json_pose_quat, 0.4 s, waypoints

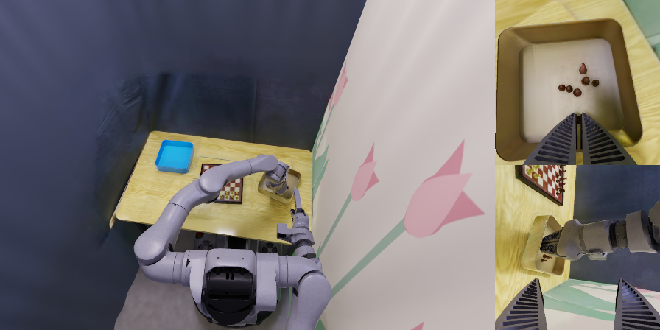R 369 -254 213, 94 2 -34, 34 2 94, 119. L 511 -205 28, 22 -13 -97, -50 -86 0, 6. Camera -187 -29 1333, 55 -1 -83, 2 -100 3
{"right": {"position": [0.369, -0.254, 0.213], "rotation": [0.406, 0.570, 0.587, 0.407], "gripper": 0.119}, "left": {"position": [0.511, -0.205, 0.028], "rotation": [0.033, 0.957, -0.259, 0.126], "gripper": 0.006}}

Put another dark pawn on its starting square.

{"left": {"position": [0.512, -0.206, 0.066], "rotation": [0.032, 0.957, -0.259, 0.129], "gripper": 0.001}}
